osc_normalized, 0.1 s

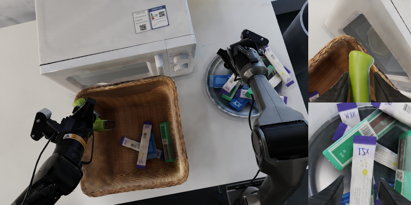R 402 -350 62, 8 -22 -97, -74 -67 9, 46. L 309 116 257, 67 -3 -74, 57 -62 54, 31. Camera 158 -104 889, 22 6 -97, -16 -98 -10

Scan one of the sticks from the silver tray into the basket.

[0.000, 0.000, 0.000, 0.000, 0.004, 0.001, 0.18, 0.000, 0.000, 0.000, 0.000, 0.000, 0.000, 1.00]
